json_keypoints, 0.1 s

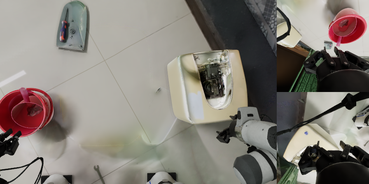R 384 -522 382, -1 1 -100, -73 68 1, 86. L 366 361 400, 54 -35 -76, 20 94 -29, 40. Camera 500 -78 1336, 3 -7 -100, 0 -100 7
{"right": {"points": [384.8, -522.9, 501.8, 422.8, -558.6, 381.4, 345.2, -485.7, 382.3]}, "left": {"points": [300.8, 403.2, 491.5, 371.9, 389.5, 391.2, 360.0, 333.4, 408.3]}}

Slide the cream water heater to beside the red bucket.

{"right": {"points": [391.8, -538.8, 500.5, 429.7, -574.4, 380.1, 351.9, -502.6, 380.9]}, "left": {"points": [300.7, 403.2, 491.5, 371.9, 389.6, 391.2, 360.0, 333.3, 408.3]}}
